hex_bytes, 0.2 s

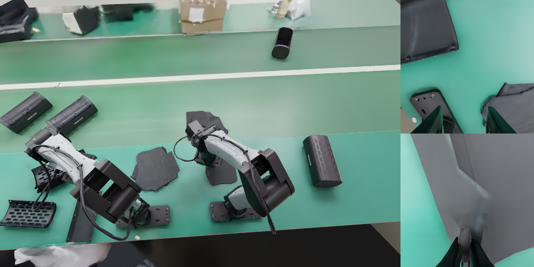R 36 800 342, 9 99 8, 95 -6 -32, 9. L -388 707 247, 4 100 -5, 23 4 97, 37. Camera 854, 0 85 52, 100 0 0

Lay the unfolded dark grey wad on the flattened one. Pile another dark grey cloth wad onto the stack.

800800800800800800FFF8A37C57C37CF83080C9E2
